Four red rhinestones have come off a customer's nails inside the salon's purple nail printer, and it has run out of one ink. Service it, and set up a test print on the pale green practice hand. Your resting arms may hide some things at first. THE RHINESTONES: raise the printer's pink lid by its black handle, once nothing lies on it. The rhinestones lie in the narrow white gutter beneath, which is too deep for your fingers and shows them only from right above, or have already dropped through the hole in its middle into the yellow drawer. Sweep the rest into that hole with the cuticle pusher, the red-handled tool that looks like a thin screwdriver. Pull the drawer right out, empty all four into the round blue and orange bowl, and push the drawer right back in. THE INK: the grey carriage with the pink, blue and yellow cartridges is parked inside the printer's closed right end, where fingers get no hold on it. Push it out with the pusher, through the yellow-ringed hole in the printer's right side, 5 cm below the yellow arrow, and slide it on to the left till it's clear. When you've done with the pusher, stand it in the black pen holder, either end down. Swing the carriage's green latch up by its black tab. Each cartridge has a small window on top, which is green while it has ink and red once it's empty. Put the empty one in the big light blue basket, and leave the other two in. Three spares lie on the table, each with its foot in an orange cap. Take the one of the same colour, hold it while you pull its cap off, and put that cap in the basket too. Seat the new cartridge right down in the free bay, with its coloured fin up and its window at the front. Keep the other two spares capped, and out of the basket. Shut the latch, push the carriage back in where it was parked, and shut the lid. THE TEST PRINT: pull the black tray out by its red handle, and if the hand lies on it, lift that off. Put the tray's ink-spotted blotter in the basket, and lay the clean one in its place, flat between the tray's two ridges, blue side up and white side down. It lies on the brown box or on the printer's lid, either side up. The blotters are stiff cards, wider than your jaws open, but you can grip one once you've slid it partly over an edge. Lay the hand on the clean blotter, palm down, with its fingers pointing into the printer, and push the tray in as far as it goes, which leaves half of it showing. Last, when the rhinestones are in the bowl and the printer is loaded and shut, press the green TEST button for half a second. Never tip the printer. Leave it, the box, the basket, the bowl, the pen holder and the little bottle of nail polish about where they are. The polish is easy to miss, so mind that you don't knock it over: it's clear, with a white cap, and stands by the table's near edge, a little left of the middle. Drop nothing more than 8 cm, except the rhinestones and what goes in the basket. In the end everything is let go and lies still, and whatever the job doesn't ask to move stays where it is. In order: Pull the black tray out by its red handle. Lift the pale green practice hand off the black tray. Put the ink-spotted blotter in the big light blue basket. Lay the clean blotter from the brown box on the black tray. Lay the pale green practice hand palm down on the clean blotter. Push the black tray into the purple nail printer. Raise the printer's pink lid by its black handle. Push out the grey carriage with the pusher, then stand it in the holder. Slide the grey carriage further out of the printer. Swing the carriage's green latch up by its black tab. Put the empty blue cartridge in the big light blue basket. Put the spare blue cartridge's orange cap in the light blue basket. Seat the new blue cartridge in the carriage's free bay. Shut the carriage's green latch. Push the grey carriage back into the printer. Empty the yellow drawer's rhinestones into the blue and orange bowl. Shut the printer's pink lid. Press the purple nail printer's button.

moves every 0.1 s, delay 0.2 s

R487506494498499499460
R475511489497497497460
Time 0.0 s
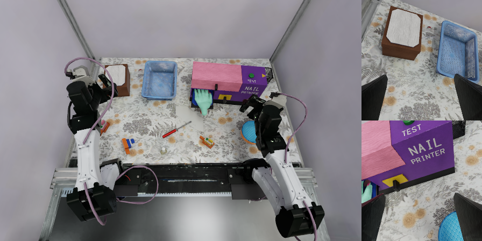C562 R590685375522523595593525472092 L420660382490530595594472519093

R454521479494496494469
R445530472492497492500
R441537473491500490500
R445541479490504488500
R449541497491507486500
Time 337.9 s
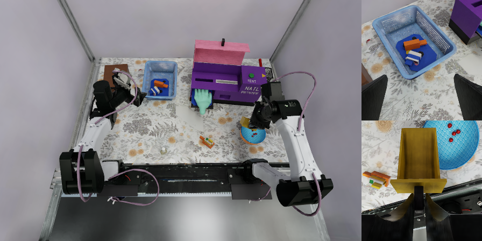C562 R583691347508590543595506470012 L455676394550522584585503448092

R483504557543489489490
R481505556543489490490
R479504555543490492490
R479511549539491493490
R479514543535491494490
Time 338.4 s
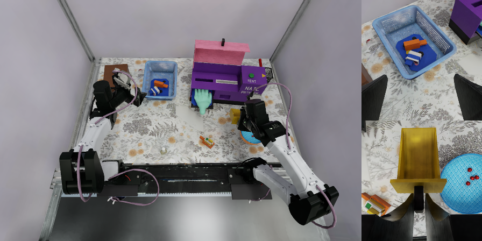C562 R575702358503569573600503494012 L455676394550522584585503448092

R484511541528494496490
R489506540522496499490
R495495541519500501490
R498490540517501502490
R501486537515502503490
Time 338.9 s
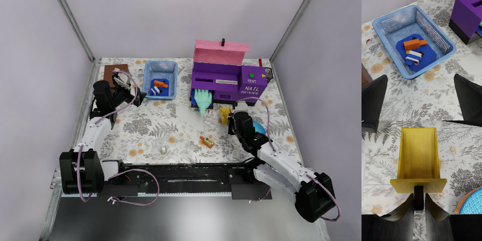C562 R569717366495554584599495509012 L455676394550522584585503448092

R502484535514503503490
R501484528513502503490
R500481523513502502490
R498479518512502503490
R498480515511502503490
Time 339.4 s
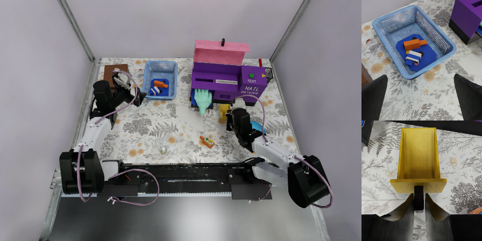C562 R569720373496553585599494509012 L455676394550522584585503448092

R499482514510503503490
R500482514510503503490
R500481515510503503490
R500482514510503503490
R500482514510503503490
R500481514510503503490
R500481514510503503490
R500482514510503503490
R500481514510503503490
R500481514510503503490
R500481514510503503490
R500482514510503503490
R500482514510503503490
R500482514510503503490
R500482514510503503490
R500500500500500500490
R500500500
hold
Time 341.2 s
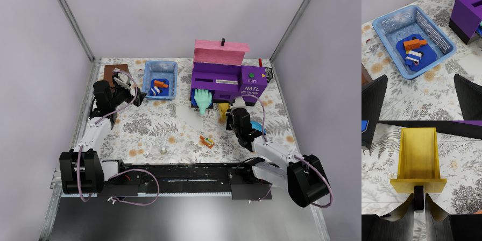C562 R569720374495552586599494509012 L455676394550522584585503448092

hold
R499498502
R499497503
R499496503
R499492506504501501490
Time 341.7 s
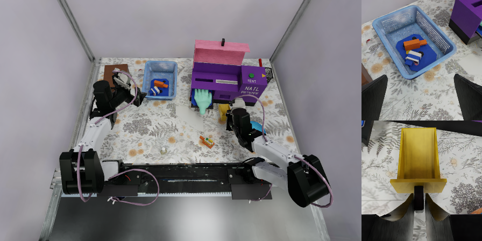C562 R569721373496553585599493509012 L455676394550522584585503448092

R498484513509502503490
R498479516511503503490
R499480516511503503490
R499483514509503502490
R499486511508502502490
R500488509506502502490
R500489509506502502490
R500490508505502501490
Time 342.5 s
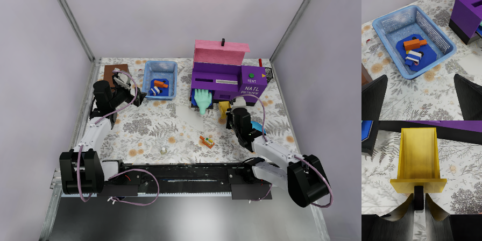C562 R569718375496549587600495508012 L455676394550522584585503448092

R500490508505502501490
R500490508505502501490
R500490508505502501490
R500490508505502501490
R500491507505501501490
R499493506504501501490
R499496503
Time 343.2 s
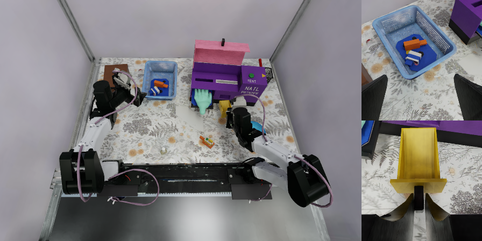C562 R569717376497547588600495507012 L455676394550522584585503448092

R500498501
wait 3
R499499505
R499499511
R499499516
R499499517
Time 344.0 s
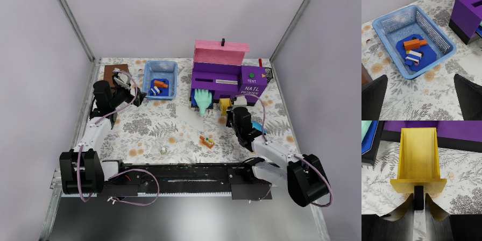C562 R568716378497545589600495506012 L455676394550522584585503448092

R499498513
R500496509501497501490
R500494506501496501490
R503493504501496501490
R505491503501497500490
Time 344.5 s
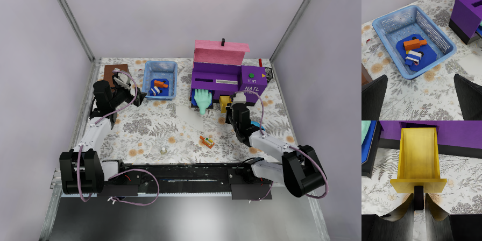C562 R569716382499545589600495504012 L455676394550522584585503448092

R507489502
R508487501
R507488501
R506492501
R505496501
